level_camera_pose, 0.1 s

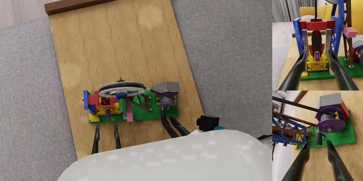R 77 694 68, -49 50 71, 76 65 6, 25. L -66 662 42, -2 1 100, 100 0 2, 33. Camera 781, 0 98 20, 100 0 0
R519674267451550571576565506025 L484665261498501600600500502033

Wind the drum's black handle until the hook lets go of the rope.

R519674267451550572576565507026 L484665261497501600600500503034
